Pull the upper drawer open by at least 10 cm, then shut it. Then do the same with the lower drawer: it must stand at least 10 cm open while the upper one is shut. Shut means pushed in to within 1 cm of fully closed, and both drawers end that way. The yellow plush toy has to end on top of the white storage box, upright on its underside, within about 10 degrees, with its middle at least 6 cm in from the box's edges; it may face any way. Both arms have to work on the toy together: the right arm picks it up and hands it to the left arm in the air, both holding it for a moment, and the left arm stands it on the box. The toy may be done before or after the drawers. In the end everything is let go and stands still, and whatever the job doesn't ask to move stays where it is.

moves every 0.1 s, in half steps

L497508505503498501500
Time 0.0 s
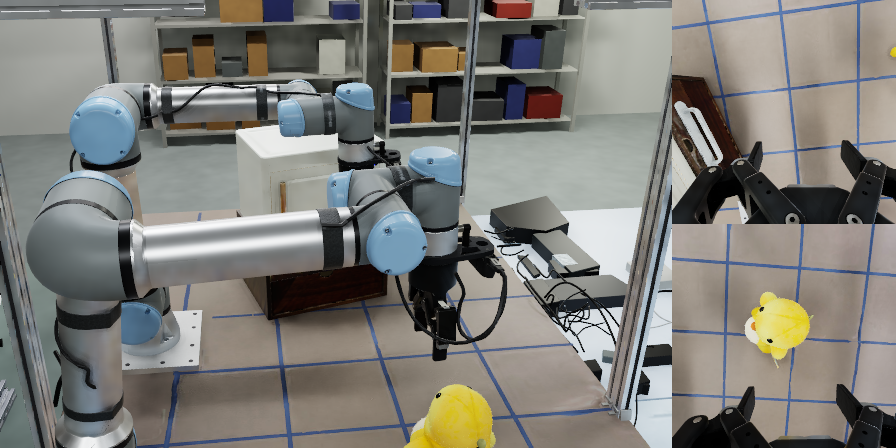C524 R537661486502600498521498402087 L513662598506600500504499400088

L494526519509492508500
L484556541518484517500
L474588568532474527500
L462616593546466537500
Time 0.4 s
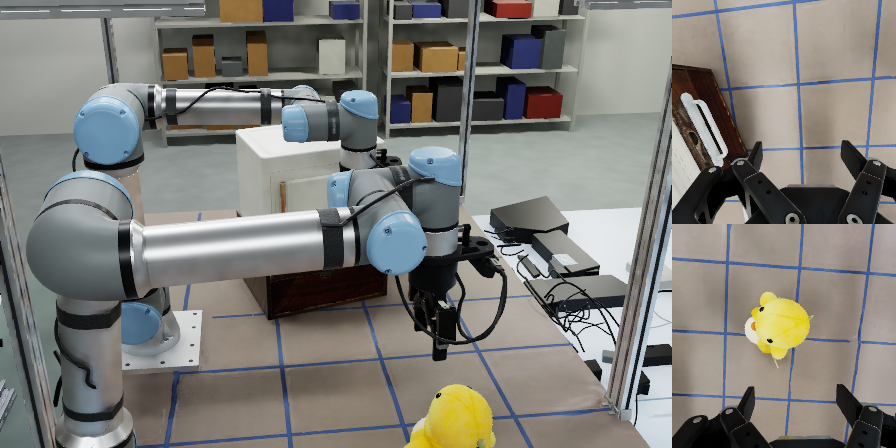C524 R537661486502600498521498402087 L511668603500600507510507401088

L448636615561460543500
L439642632574458545500
L436640642584460543500
L435628646594466540500
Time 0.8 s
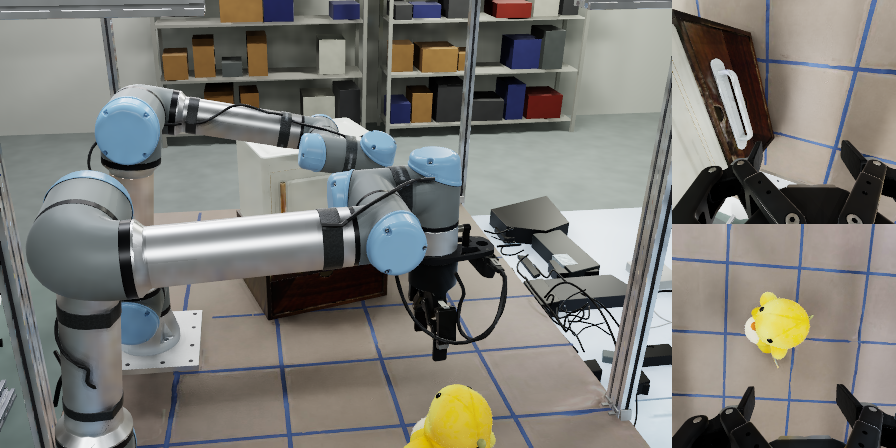C524 R537661486502600498521498402087 L505685618479592532523537410088

L443612644599474536500
L453594636599482530500
L468578623596492522500
L483562605588502517500
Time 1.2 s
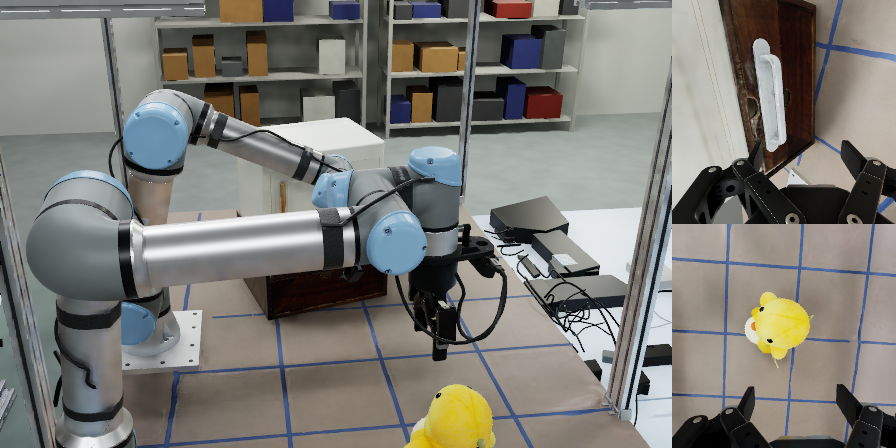C524 R537661486502600498521498402087 L498697634463568563523572435088

L493548585578508512500
L501536565562512509500
L505526545546510506500
L505516528528508503500
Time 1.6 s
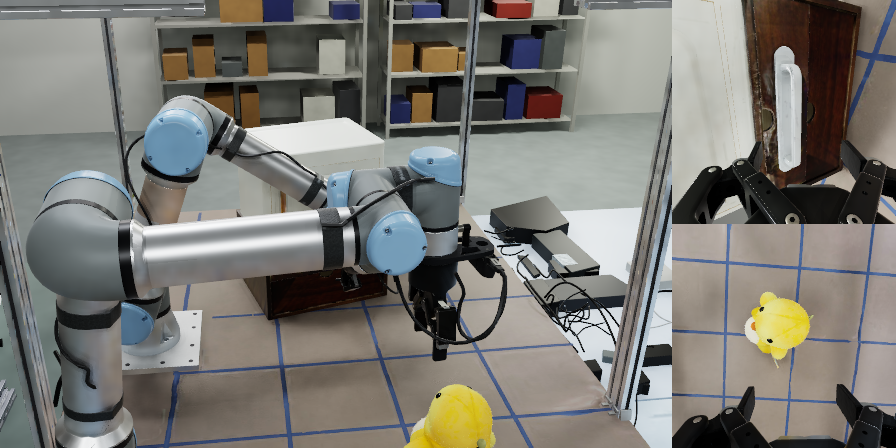C524 R537661486502600498521498402087 L498702643463547580518588457088

L503510514517506501500
L502506506509504501500
L501504502
hold
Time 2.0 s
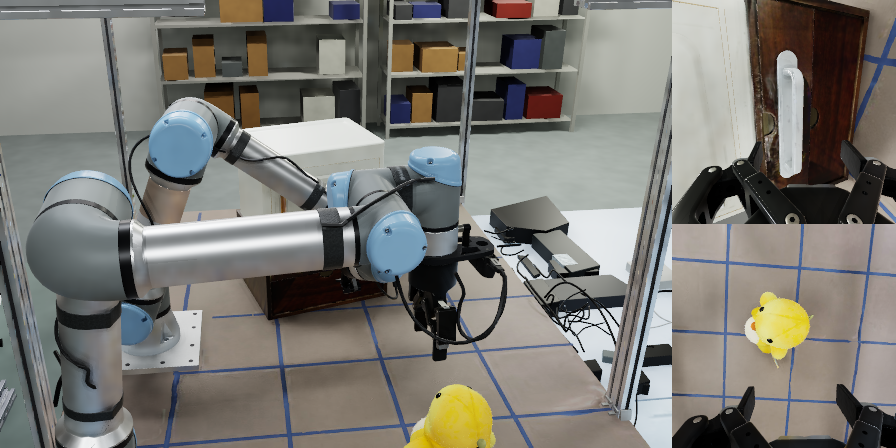C524 R537661486502600498521498402087 L498703645465542584517591461088

hold
hold
hold
hold
hold
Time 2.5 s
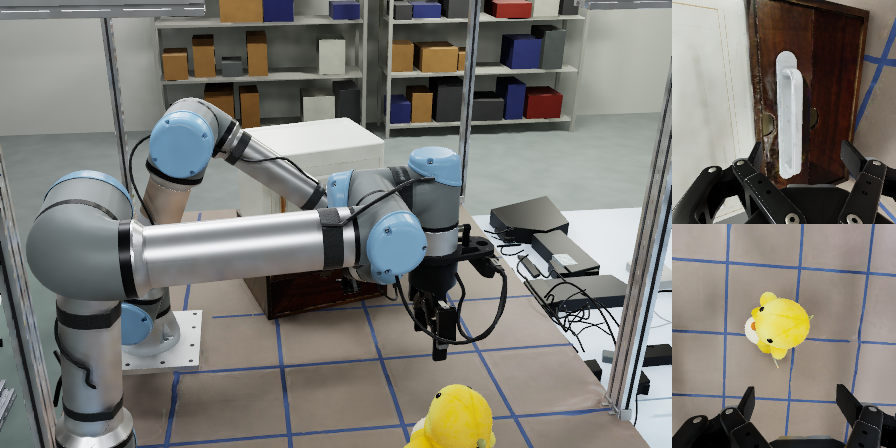C524 R537661486502600498521498402087 L498703645465542584516591462088

L497502509498498501488
L495506516498498501488
L492510526499500498476
L490512533499500498476
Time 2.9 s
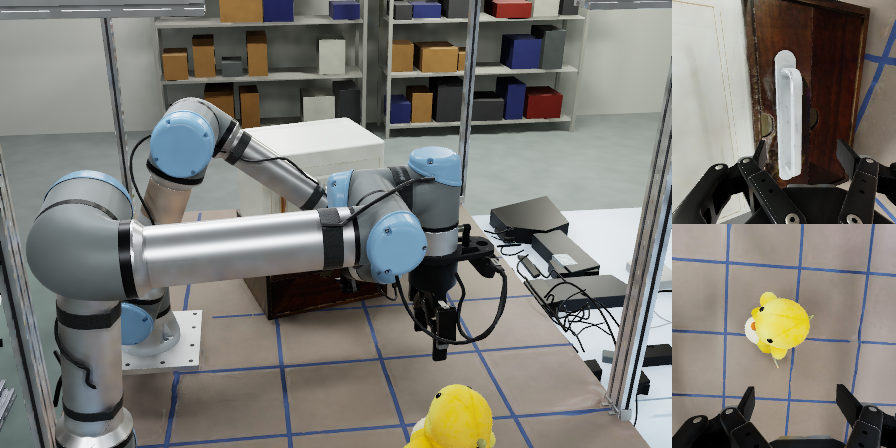C524 R537661486502600498521498402087 L498704645464542583516591461081

L491512535499500498471
L491510537499500498476
L489510537500500500469
L489510537500500500474
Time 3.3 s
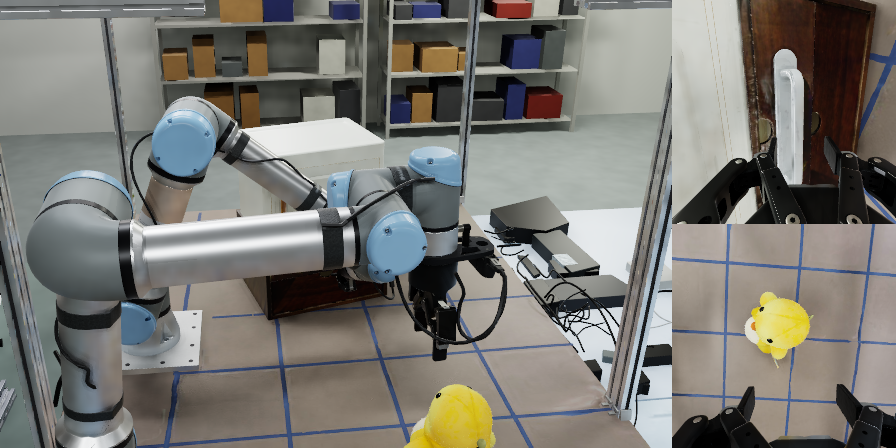C524 R537661486502600498521498402087 L497706650465542583516591461054

L491510535502500499460
L490510533502500499460
L493506523502500499460
L495504516499500498463
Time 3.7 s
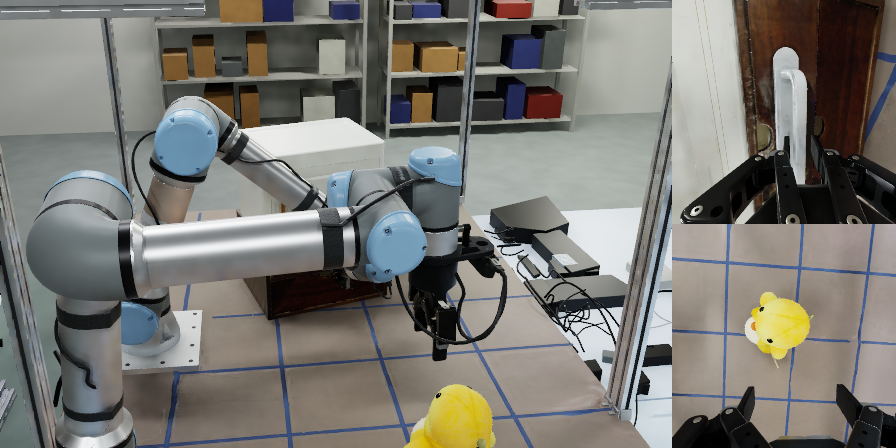C524 R537661486502600498521498402087 L495707653465542584516591461022

L497500509499500498472
L500500500500500500485
L500500500500500500484
L500500500500500500484
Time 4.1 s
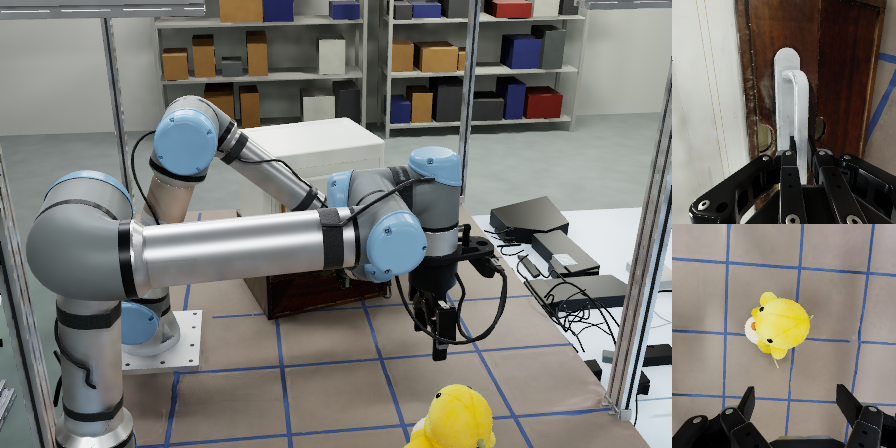C524 R537661486502600498521498402087 L495707654465542584516591461016

hold
L501500497500500500534
L503500495500500500534
L503500495500500500534
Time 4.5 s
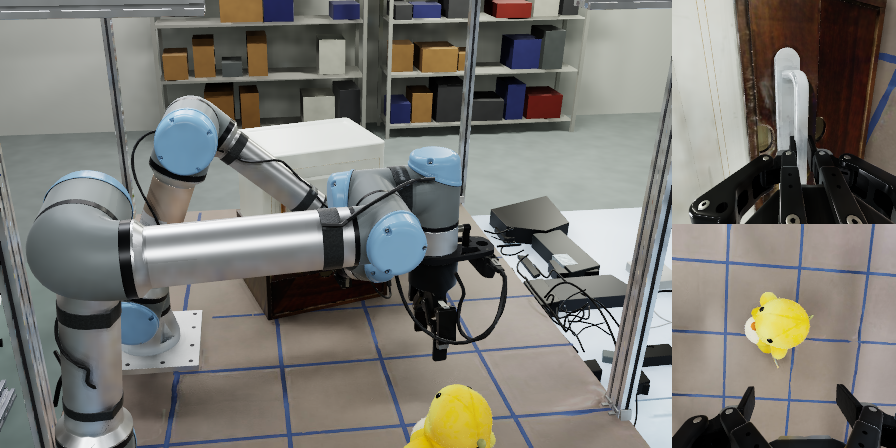C524 R537661486502600498521498402087 L495707654465542584516591461018

L501500496500500500534
L506496492503500501530
L508494487505498503514
L509492482507498502500
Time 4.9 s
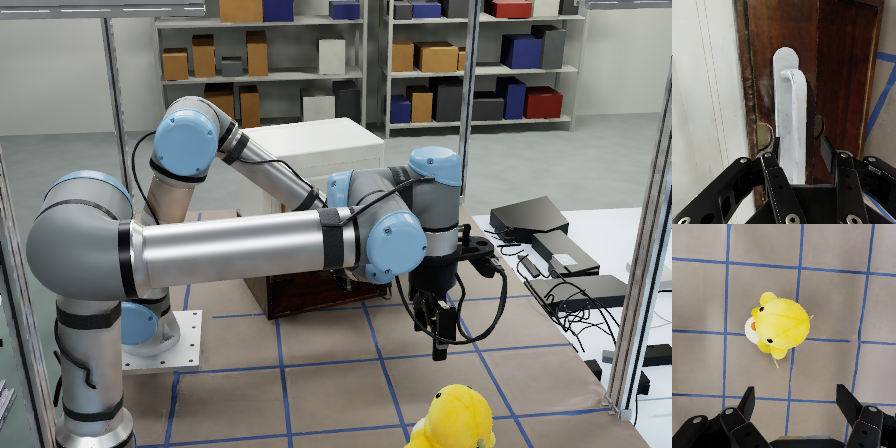C524 R537661486502600498521498402087 L496707652465541584515591462050

L510490480509498501500
L510490480509500501500
L511490482509500501500
L509490482507500502500
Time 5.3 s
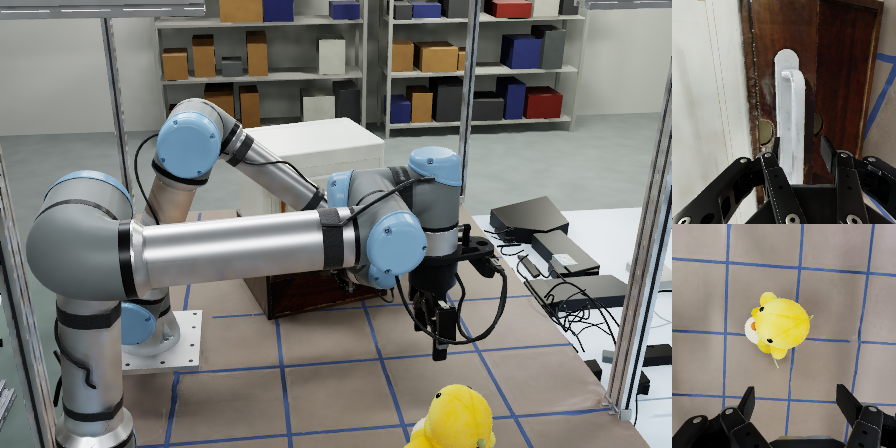C524 R537661486502600498521498402087 L497706650464538585515593465050

L510486480510500505500
L511482477513500506500
L514478474517500507500
L516476471517500507500
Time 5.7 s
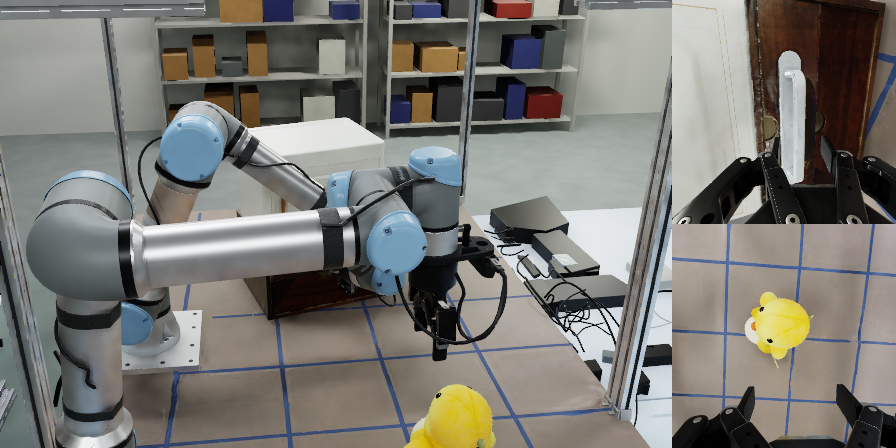C524 R537661486502600498521498402087 L498704647463533587512595470050

L511480477515500506500
L509486484509500503500
L506490492507500502500
L503494497
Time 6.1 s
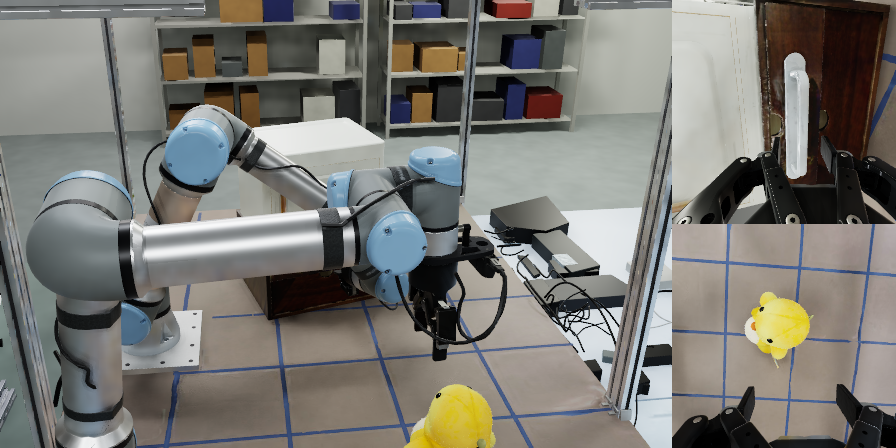C524 R537661486502600498521498402087 L499702645462528588511596474050

L502496499
hold
hold
hold
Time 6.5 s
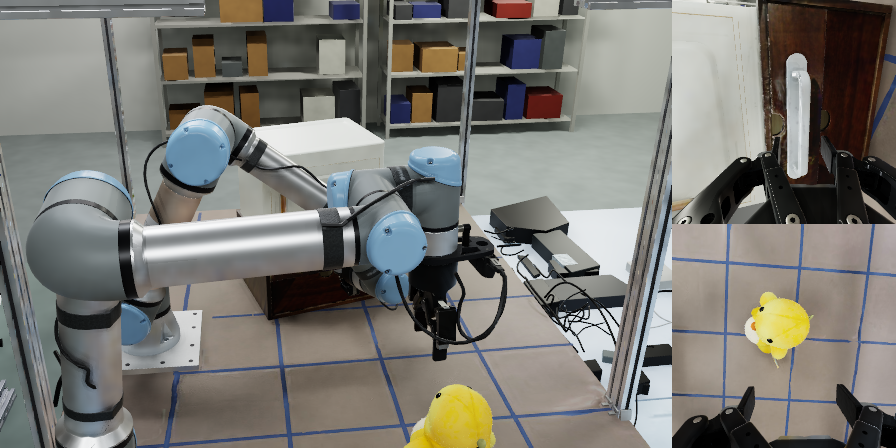C524 R537661486502600498521498402087 L499702645462527589510596475050

hold
L501530504503500501500
L501594510510500505500
L495656516517500507500
L489672518520500508500
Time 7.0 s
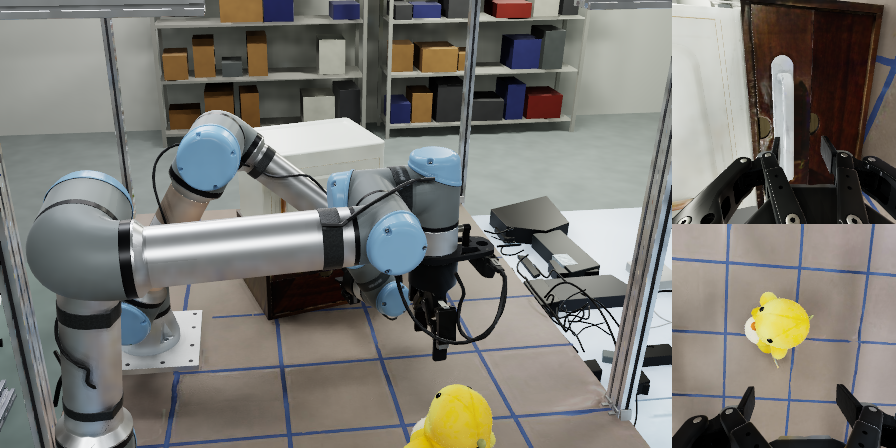C524 R537661486502600498521498402087 L500710646462523590509597479050

L489640516515500508500
L489594512510500505500
L492554507
L493526504
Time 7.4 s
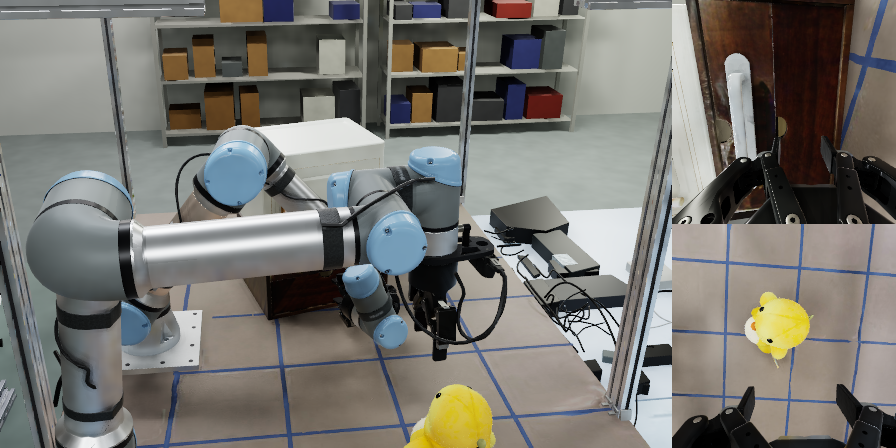C524 R537661486502600498521498402087 L499724647462518591507598484050

L495514504
L497506503
L497504503
L498500501
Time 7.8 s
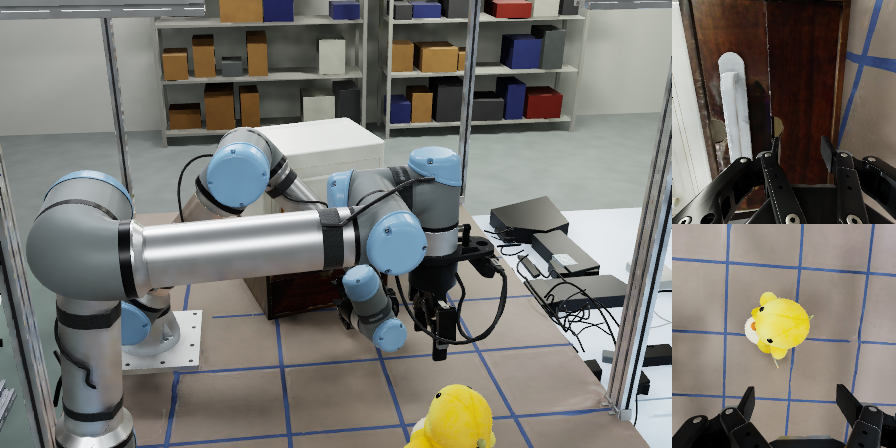C524 R537661486502600498521498402087 L498725647462517591507599484050

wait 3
L501488497497500499500
L504460494490498495500
L507424489480496490500
L508390485468496486500
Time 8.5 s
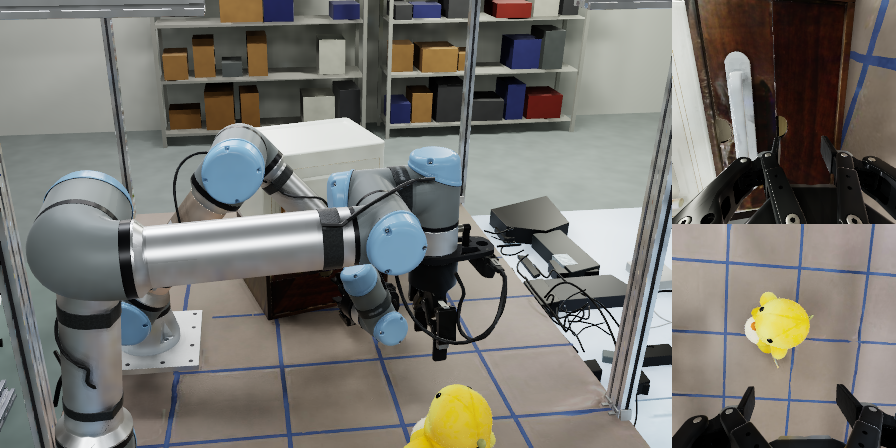C524 R537661486502600498521498402087 L498721647461521590508598481050

L509370482461498484500
L508368480460502482500
L507388483465504484500
L504422488477504489500
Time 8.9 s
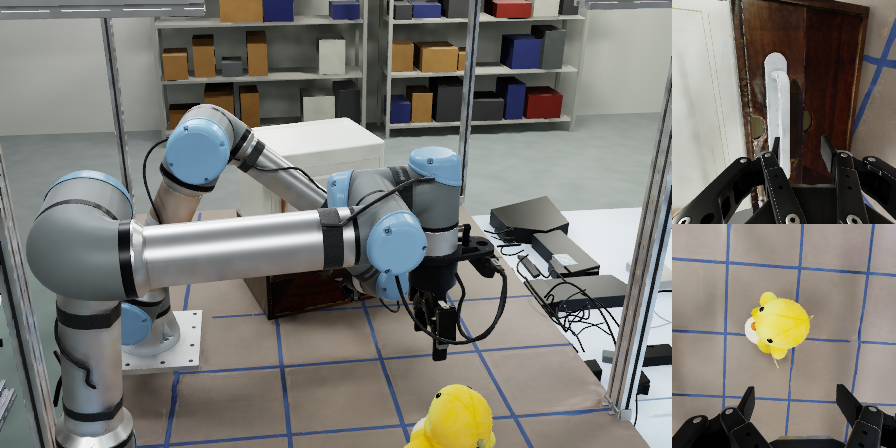C524 R537661486502600498521498402087 L499707645463537585515593466050

L504452492485504492500
L503474495492502496500
L501486497
L501494497
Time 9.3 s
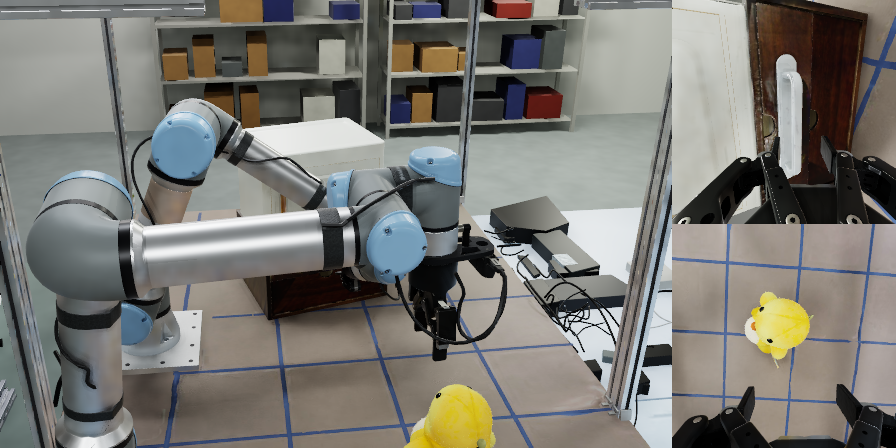C524 R537661486502600498521498402087 L500703644464542584516591461050

L500496500
hold
hold
hold
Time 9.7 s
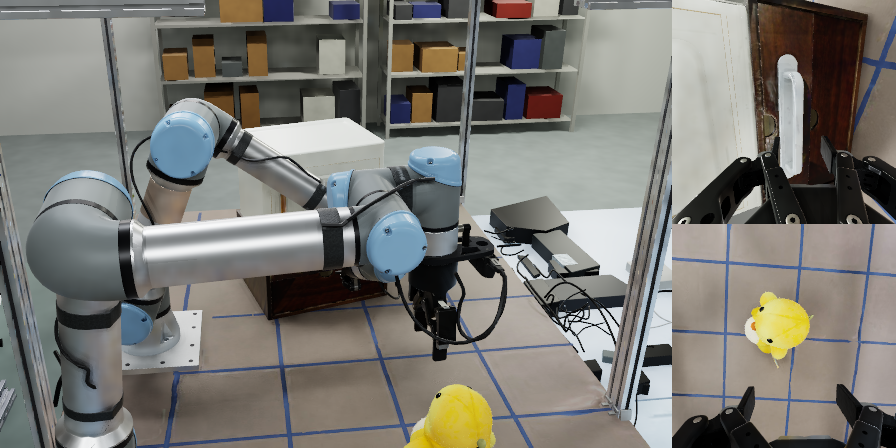C524 R537661486502600498521498402087 L500702644465542584516591461050

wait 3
L497506509
L493510517
L488514527500500500492
L486516532500500500492
L484516535500500500488
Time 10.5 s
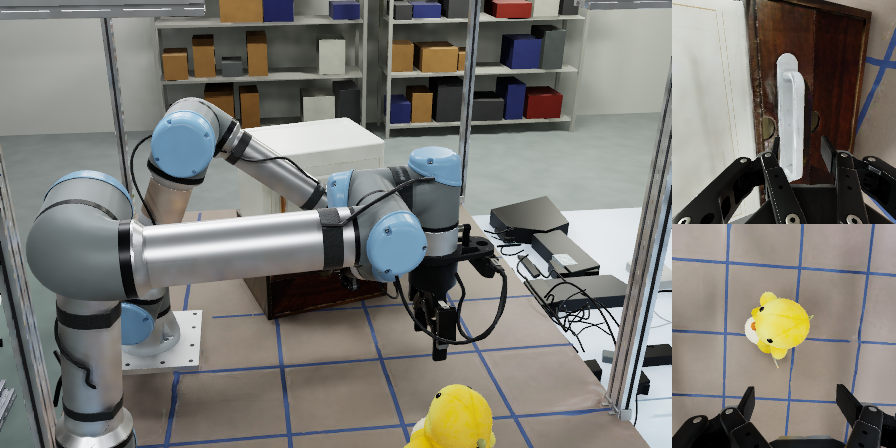C524 R537661486502600498521498402087 L498704647465542583517591461047

L485516537500500500488
L485516537500500500488
L485516537500500500492
L486514532500500500485
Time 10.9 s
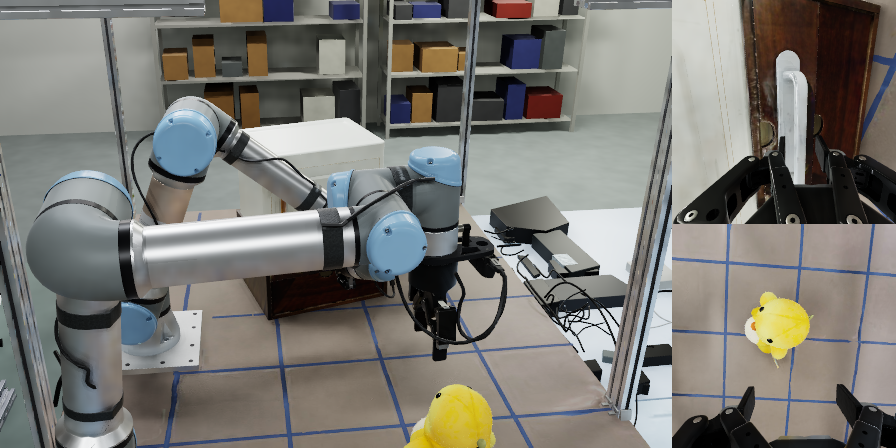C524 R537661486502600498521498402087 L497705651464542583517591461036

L487514530500500500486
L491510522500500500465
L494506515500500500467
L496504508500500500472
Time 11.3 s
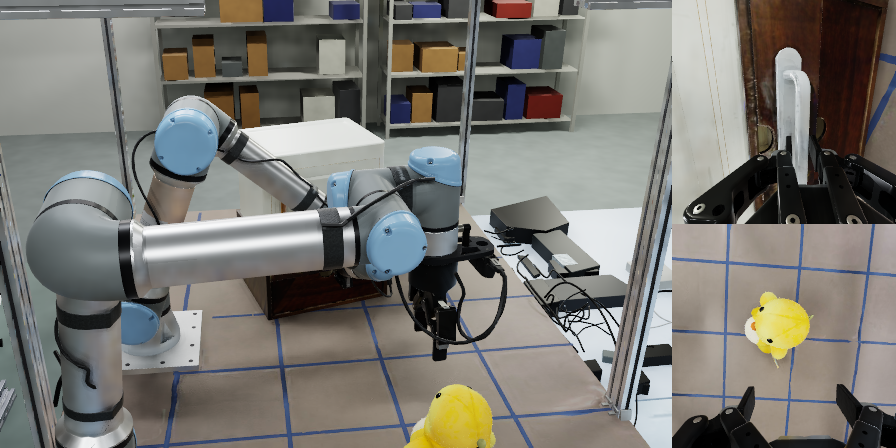C524 R537661486502600498521498402087 L495707654464542583517591461024

L497502503500500500476
L499500503500500500484
L501498502500500500484
L501498502500500500484
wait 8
L502500499
L503500497
L505500490
L508500485
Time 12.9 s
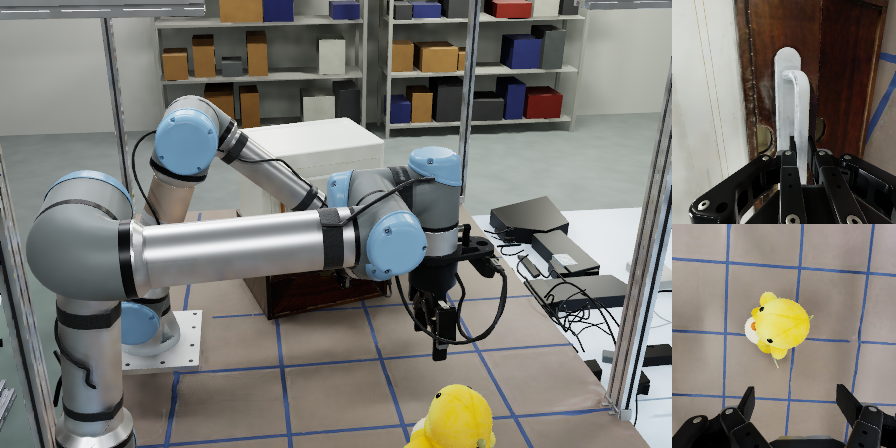C524 R537661486502600498521498402087 L495707654464543583517591461016

L511500477
L515500470
L516500465
L518500460
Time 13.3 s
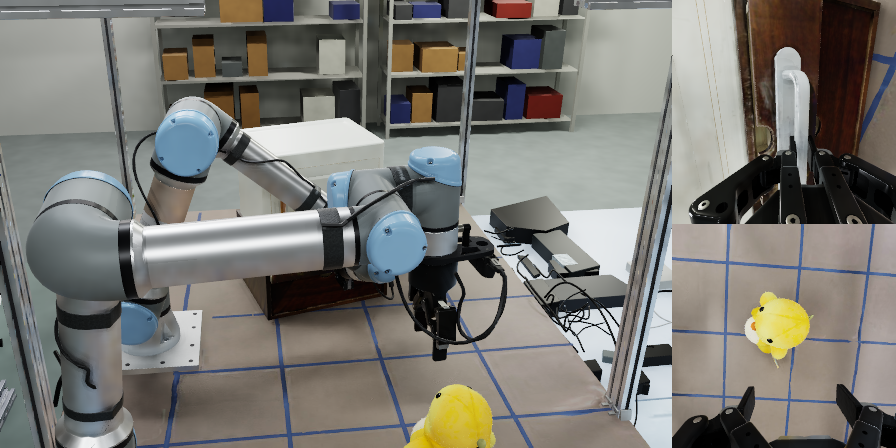C524 R537661486502600498521498402087 L497707651464542583517591461016

L519500458
L519500458
L519500458
L519500458
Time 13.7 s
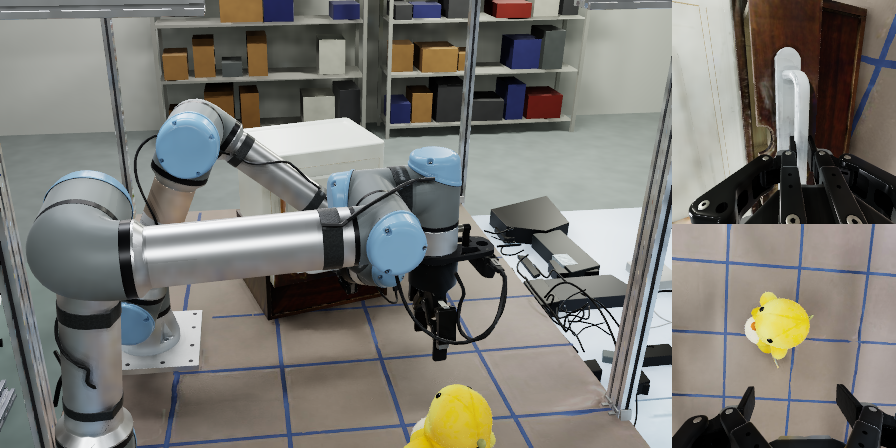C524 R537661486502600498521498402087 L499707646464542583517591461016

L519500458
L519500458
L519500458
L520500459
